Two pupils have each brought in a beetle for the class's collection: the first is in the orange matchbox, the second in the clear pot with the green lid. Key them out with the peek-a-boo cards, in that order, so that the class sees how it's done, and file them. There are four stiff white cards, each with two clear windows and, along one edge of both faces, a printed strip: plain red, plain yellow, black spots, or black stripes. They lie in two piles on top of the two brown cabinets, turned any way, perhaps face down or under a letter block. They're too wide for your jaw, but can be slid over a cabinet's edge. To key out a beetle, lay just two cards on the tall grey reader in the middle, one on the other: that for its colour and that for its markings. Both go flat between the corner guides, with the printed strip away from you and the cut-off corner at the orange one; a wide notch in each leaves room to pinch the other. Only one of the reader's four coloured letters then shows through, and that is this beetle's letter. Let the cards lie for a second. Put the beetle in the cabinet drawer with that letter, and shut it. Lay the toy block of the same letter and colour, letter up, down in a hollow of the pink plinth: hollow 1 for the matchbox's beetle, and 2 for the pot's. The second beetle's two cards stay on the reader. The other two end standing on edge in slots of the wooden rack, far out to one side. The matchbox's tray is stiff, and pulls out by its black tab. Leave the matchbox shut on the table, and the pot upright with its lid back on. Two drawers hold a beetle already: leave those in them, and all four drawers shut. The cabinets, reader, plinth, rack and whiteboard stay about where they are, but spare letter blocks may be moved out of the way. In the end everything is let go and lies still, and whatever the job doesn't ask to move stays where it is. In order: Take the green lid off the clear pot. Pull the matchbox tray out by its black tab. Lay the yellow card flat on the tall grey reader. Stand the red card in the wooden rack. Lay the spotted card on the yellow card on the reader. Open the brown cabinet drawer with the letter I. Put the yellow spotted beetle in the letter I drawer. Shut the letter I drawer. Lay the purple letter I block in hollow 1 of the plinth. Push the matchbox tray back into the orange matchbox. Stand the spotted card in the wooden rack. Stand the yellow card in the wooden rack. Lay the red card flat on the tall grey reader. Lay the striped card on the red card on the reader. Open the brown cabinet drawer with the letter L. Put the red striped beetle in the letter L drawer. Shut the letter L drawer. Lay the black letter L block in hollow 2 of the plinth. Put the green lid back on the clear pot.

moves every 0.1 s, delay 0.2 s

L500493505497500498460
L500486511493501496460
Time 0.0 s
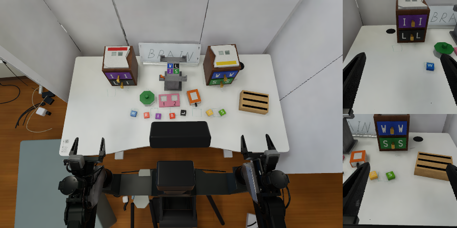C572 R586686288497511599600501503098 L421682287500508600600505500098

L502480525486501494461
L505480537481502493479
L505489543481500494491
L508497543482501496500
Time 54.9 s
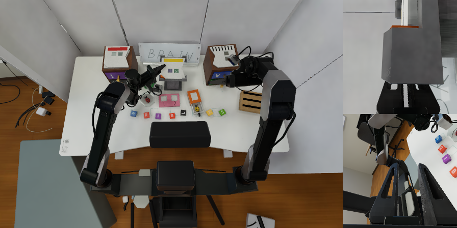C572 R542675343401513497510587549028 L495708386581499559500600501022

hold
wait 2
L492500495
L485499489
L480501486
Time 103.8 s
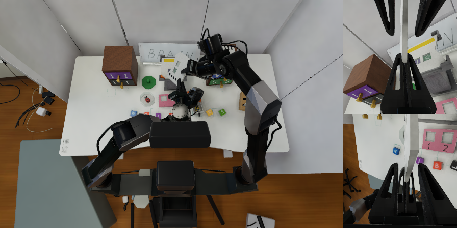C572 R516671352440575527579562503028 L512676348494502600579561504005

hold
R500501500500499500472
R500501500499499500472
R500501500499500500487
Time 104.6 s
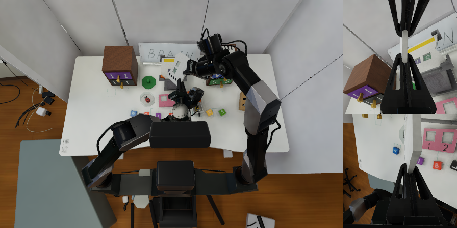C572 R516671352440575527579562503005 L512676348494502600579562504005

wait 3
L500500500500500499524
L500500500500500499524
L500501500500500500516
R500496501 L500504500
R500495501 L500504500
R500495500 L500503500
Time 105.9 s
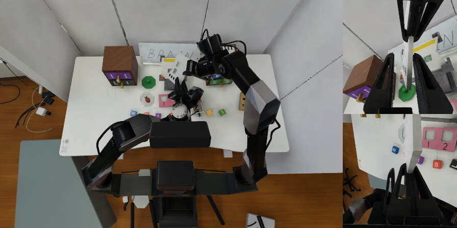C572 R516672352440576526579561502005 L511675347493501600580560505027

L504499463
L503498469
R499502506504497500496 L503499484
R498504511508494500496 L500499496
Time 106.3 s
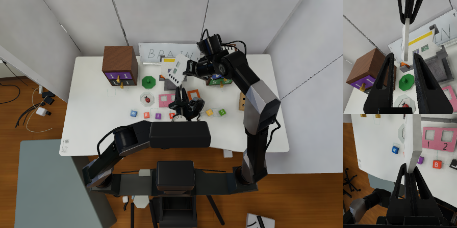C572 R516672352440576526579561502005 L512676336493501600580560505027

R494507516511492500496
R493511519513490500496
R494512518512491500496 L490495512500501501500
R496512516510492499496 L481490523500502501500
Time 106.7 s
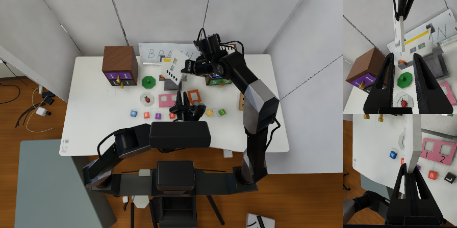C572 R514673356437572530578560520005 L513676333495501600580560503027

R496509512509493500496 L476488526500501500500
R497508512509494500496 L474488525500501499500
R497508512509494499496 L473490526498502499500
R497507512509494499496 L470491527498501499500
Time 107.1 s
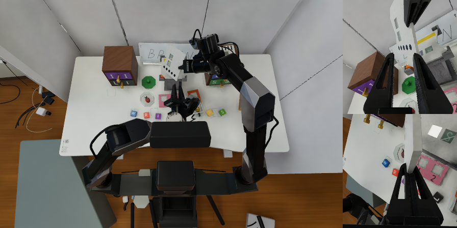C572 R511676362434567534575554538005 L508674340498502600579562501027

R497508512510493499496 L466491525497501498500
R498509512510494499496 L464495523496501497500
R498508512510494499496 L463495521495501497500
R498508510510494499496 L462497517494501496500
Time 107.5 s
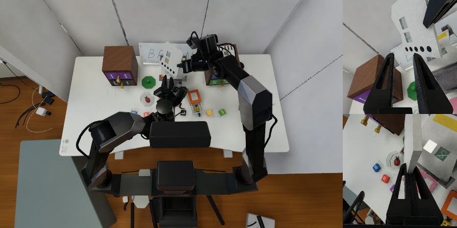C572 R510678367431562538571546553005 L498672350502506600579560494027

R498508511510494499496 L460499514493500496500
R499508510510494499496 L459499512493500496500
R499507510510495499496 L459501508493500495500
R500508509510495498496 L458503504492499494500
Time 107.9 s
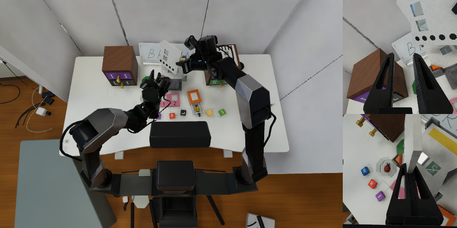C572 R509680371429557541566535567005 L485674357506516599582556486027

R499507509510494498496 L459505501491499494500
R499507509510494498496 L459505497490498493500
R500507510511495498496 L459506493490497493500
R500508509510495499496 L463504493491497493500
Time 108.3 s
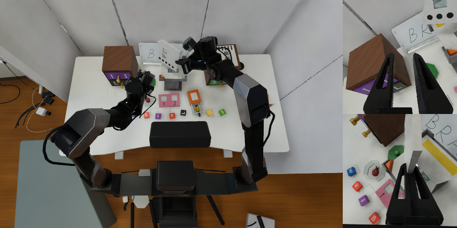C572 R508682375427552544560519578005 L469678358509530595586545477027

R501508508511495498496 L465506489491497492500
R501508508512495497496 L465507486490497491500
R501507507510496498496 L471506487491497493500
R501506507511495498496 L472505484492495493500
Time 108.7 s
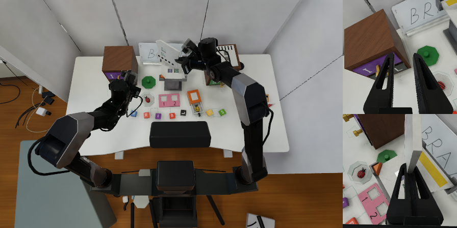C572 R508684378425547546555505583005 L458682354511542590590534473027

R501507508513495497496 L472508480490495491500
R501506506509496498496 L477507483492496493500
R502507505510496498496 L477505482493495492500
R502507506514495497496 L477509476490495489500
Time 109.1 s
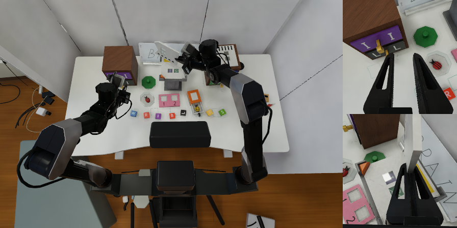C572 R508686380423542549549488587005 L448686348512553584594521473027

R502506504509497498496 L481506482493495493500
R502507504510497497496 L484502485495495494500
R503506506515495496496 L486505481493496492500
R504507506516495496496 L489504486495497495500
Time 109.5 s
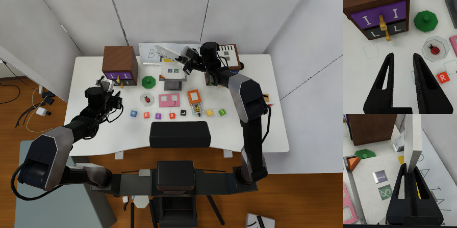C572 R509688382422536551543472586005 L441689340514560578597507477027

R505509505516495495496 L495499495499498498500
R504509504517495495496 L499498500
R504508504517496495496
R505508503516496495496
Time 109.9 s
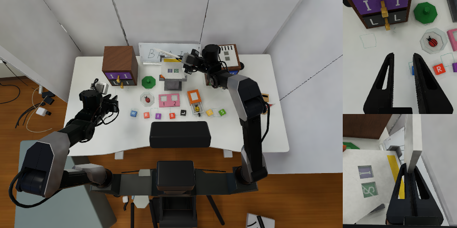C572 R510689385420527553532445577005 L438691336516564576598501479027

R505508501516496495496
R506507501517497495496
R506507501516497495496
R506507500516497494496
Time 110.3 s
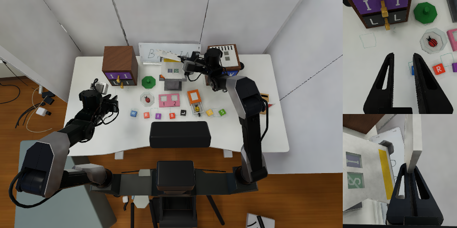C572 R511691385419520555524426563005 L438691336516564575598500480027

R507507499517497494496
R507506498517498495496
R507507498516498495496
R507507497516498494496
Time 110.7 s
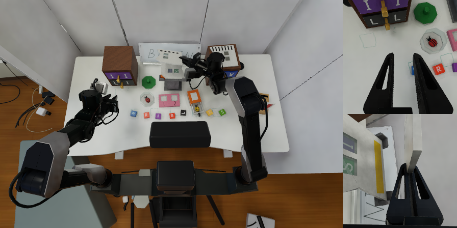C572 R513692385418513555515411542005 L438691336516564575598500480027

R507506497517499494496
R507505496517499494496
R507506495516499494496
R506508497510499496496
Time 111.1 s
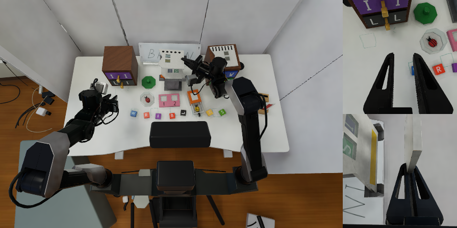C572 R516693384417505556505402517005 L438691336516564576598500480027

R503510499504500498496
R502510500502500499496
R502511499502500499496
R502510499502500499496
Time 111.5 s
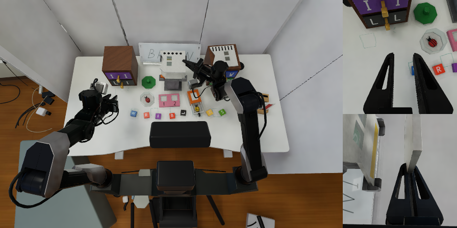C572 R517695382417502555500400503005 L438691336516564576598500480027

R502508500
R501504500
R501502500
hold
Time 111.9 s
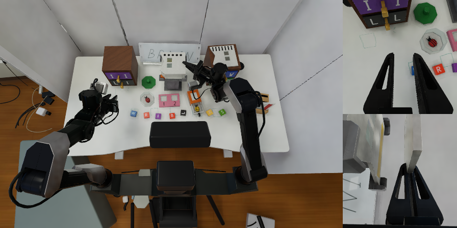C572 R517697382417501555499400501005 L438691336516564576598500480027

hold
R502509500
R502516500
R502520500499501500496
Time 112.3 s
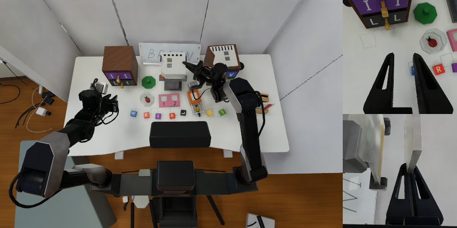C572 R518698382417501555499400500005 L438690336516564576598500480027

R502519500
R501512500
R501509500
R501508500
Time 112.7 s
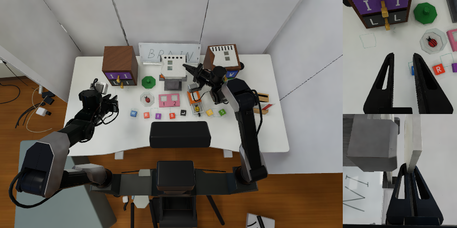C572 R518704382417501556499400501005 L438690336516564576598500480027

R501507501500500501496
R501508501
R500509501
R500509501
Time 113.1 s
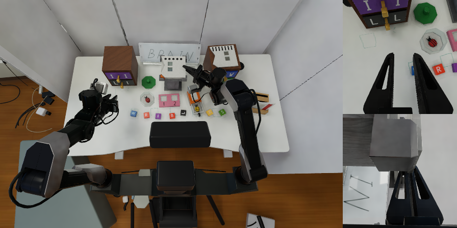C572 R518706382417500556500400500005 L438690336516564576598500480027

R500506501
R500502500
hold
hold
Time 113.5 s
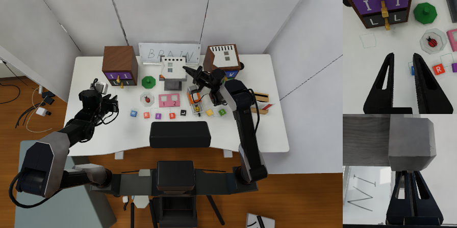C572 R518708382417500556500400499005 L438690336516564576598500480027

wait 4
R500501500500500500520 L500501500500500500507
R500501500500500500520 L500501500500500500507
R500501500500500500513
hold
hold
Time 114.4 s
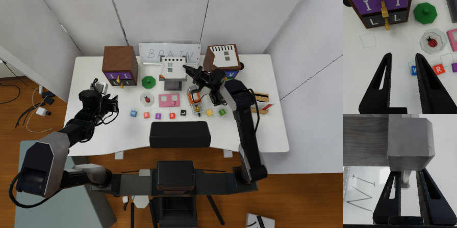C572 R518707382417499556500400499024 L438690336516564576598500480034

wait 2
R510500493498500497500 L499505512499497501500
R521500485496500494500 L498509524498495501500
R519490488497500493500 L498517532497494500500
R511480494500499492500 L497522533496494500500
R505475496501498492500 L496526533495494501500
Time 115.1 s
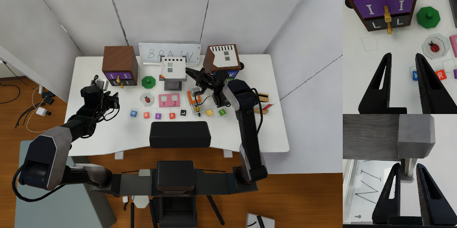C572 R523709379417506556495400503024 L437692342513564576599499484034

R505483493500497490500 L496528532496494501500
R507491491500496489500 L496530530496494501500
R507495491499497489500 L496532529495493501500
R508499488498496487500 L497533528496494501500
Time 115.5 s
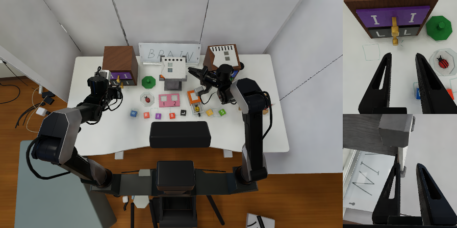C572 R526705376417520552479402504024 L436701356506567574600499493034

R508500484498495486500 L497534527497496501500
R507497488499497490500 L497529520497497501500
R504499484498495489500 L498524517
R504506477496493484500 L500521517
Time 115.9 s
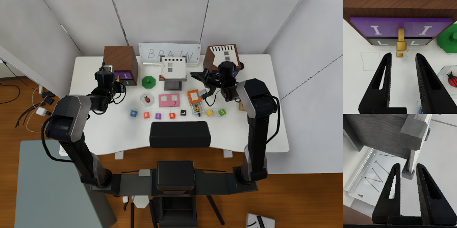C572 R528707371419535546463407506024 L435710365501569573600499499034

R503507473495492483500 L500513511
R503505474495492484500 L500508504
R502507474495492485500 L500502501
R502509474495492484500
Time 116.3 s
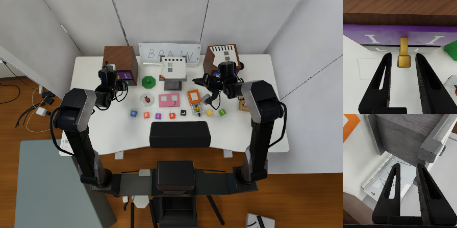C572 R532711362425556536442419507024 L435716369500570571600500501034

R502512475494491484500
R501513476494491484500
R502514478495491484500
R501514478495491484500
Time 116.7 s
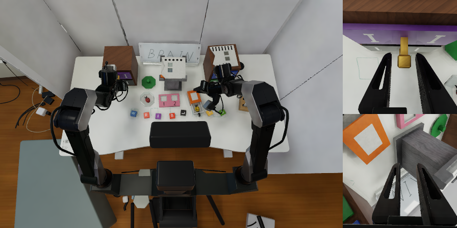C572 R534717352438575523424435506024 L435716369500570571600500501034

R501514481495491484500
R501515482495490483500
R502515484495490483500
R502515485496490483500
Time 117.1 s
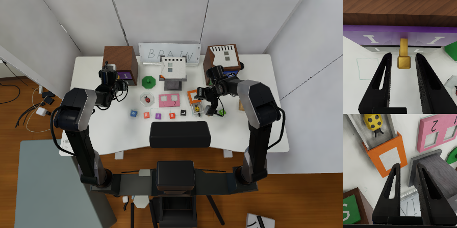C572 R536723343458590510409458499024 L435716370500570572600500501034

R502515487497491483500
R502515488497490483500
R501514490497490484500
R501513492498491485500
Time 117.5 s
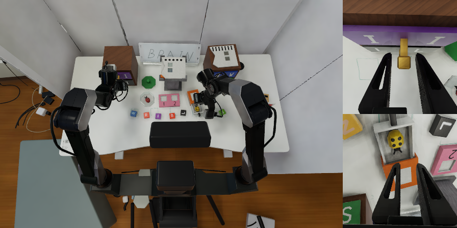C572 R538727338478598503403479490024 L435716370500570572600500501034

R499510495499494490500
R498508496499496495500
R499508498500497497500
R500508498500498497500
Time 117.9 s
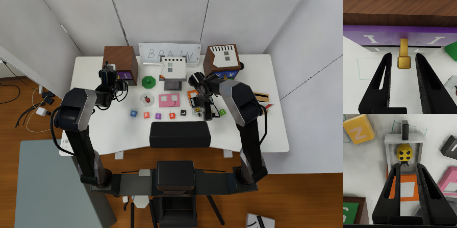C572 R538731336495600500402495481024 L435716370500570572600500501034

R500509498499498497500
R499510498499498497500
R499507498500498498500
R498503498
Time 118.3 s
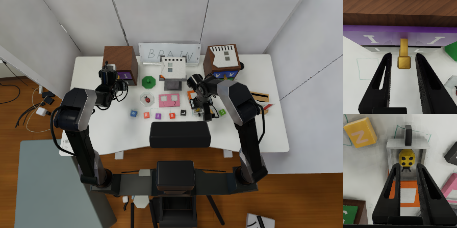C572 R539735335500600499402500479024 L435716370500570572600500501034

R499501499
hold
hold
R499500499500499500507 L500500500500501500467
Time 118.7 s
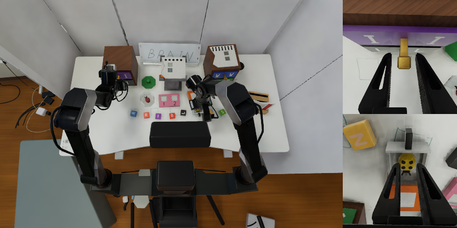C572 R539735335500600499402500479024 L435716370500570572600500501034

R499500499500499500507 L500500500500501500467
L500501500500500500480
L500501500500500500487
L500500500500501500487
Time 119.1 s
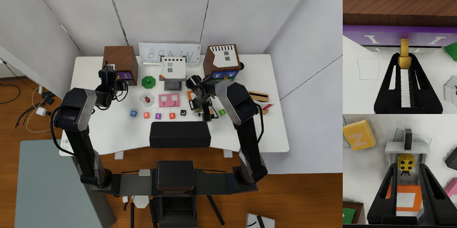C572 R539735335500600499402500478030 L434716370499570572600500501014

L500500500500500500487
R501500501500505500500 L500500492
R501499502500510501500 L500500483
R501499502500515502500 L501500472
R501500502500518502500 L501500465
R501500500500511502500 L501499475
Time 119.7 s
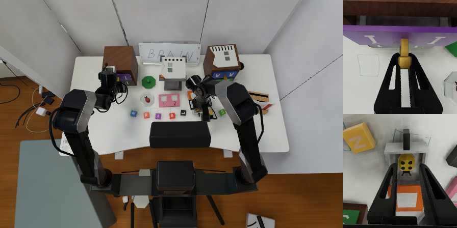C572 R538736335500600500401500490030 L435716365500569572600500500014

R501499501500510501500 L501499478
R501499501500513501500 L501499478
R501499502500512502500 L500500476
R501499502500507502500 L500500484
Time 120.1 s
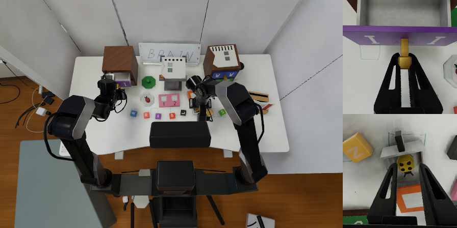C572 R538736335498600500400498505030 L435716357500570572600500500014

R502499501500507501500 L501500487
R501499501499509501500 L501499487
R501499501499509501500 L500500487
R502499502500508501500 L500499489
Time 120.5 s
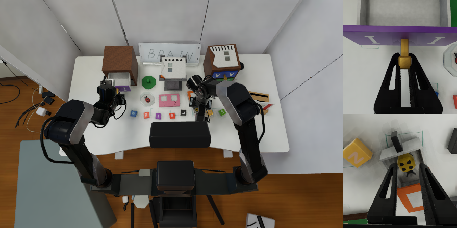C572 R538736335497600500402497518030 L435716350500570572600500500014

R501499502500507501500 L501499490
R501499501500505501500 L501500493
R501499501500511501500 L500499496
R502499501499518502500 L500500498
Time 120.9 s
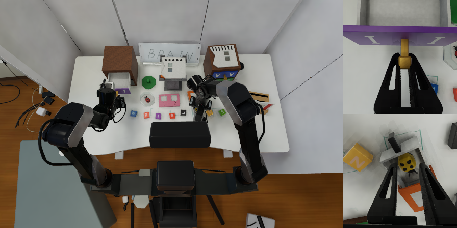C572 R538736335496600500403496525030 L435716347500570572600500500014

R502499502499519502500
R502499502500519502500
R501500502500519502500
R501499501499519501500
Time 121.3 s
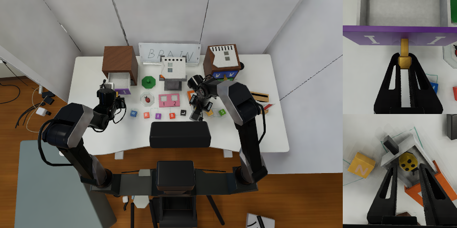C572 R538736335495600500412495547030 L435716347500570572600500500014

R501499502499520501500
R501499502500520502500
R501499502500519502500
R502499501499519502500
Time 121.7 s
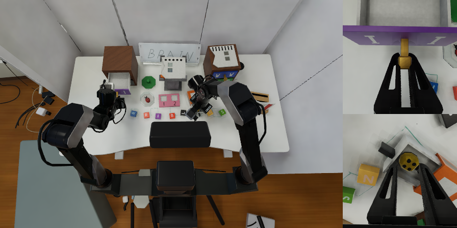C572 R538736335493600502431494572030 L435716347500570572600500500014

R502499501499519502500
R502499501499519501500
R501499502499520501500
R501499502500520501500
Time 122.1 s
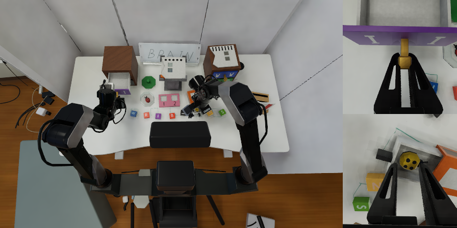C572 R538736335492600502451494587030 L435716346500570572600500500014

R501499502500519501500
R501499500500518501500
R500499501500518501500
R500499500500519501500
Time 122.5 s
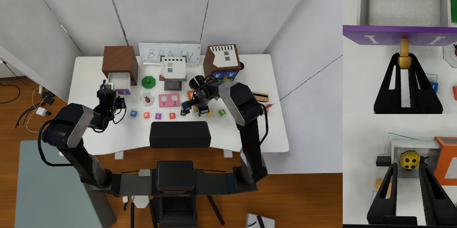C572 R538736336491600504477494597030 L435716346500570572600500500014

R500499501500519501500
R501499501500519501500
R501499501500519502500
R501499501500519502500
